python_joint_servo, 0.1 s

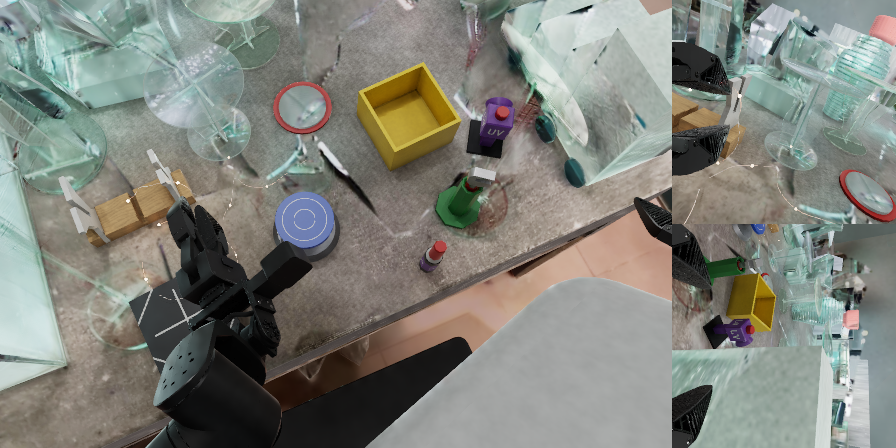R joints 49 -12 -50 -118 -32 3 58, 267 -442 185, 88 38 -28, 40 -92 1, 92. L joints -16 40 -58 -126 -4 68 31, 492 155 104, 94 2 -33, -29 -42 -86, 30. Camera 171 56 836, 28 -12 -95, -38 -92 0
right.servo_j([0.855, -0.217, -0.877, -2.068, -0.563, 0.051, 1.015])
right.gripper.move(0.092)
left.servo_j([-0.286, 0.700, -1.013, -2.198, -0.074, 1.187, 0.537])
left.gripper.move(0.030)

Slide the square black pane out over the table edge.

left.servo_j([-0.182, 0.550, -0.749, -2.272, 0.061, 1.366, 0.491])
